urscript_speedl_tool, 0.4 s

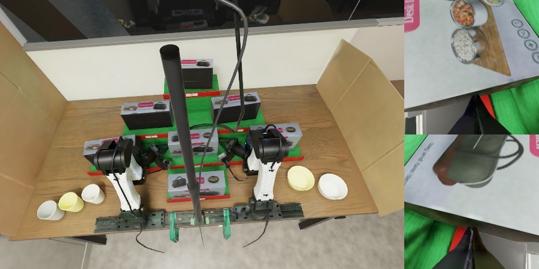R 64 884 533, -78 19 60, -23 -97 1, 0. L -197 886 512, 68 18 71, -22 97 -4, 0. Camera 972, -2 84 54, 100 3 0

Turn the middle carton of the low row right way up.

speedl(in_tool([-0.025, -0.008, -0.007, 0.05, -0.11, 0.01]), a=5) # right
rq_move(255) # right
speedl(in_tool([-0.013, 0.004, -0.001, -0.02, -0.04, 0.00]), a=5) # left
rq_move(255) # left
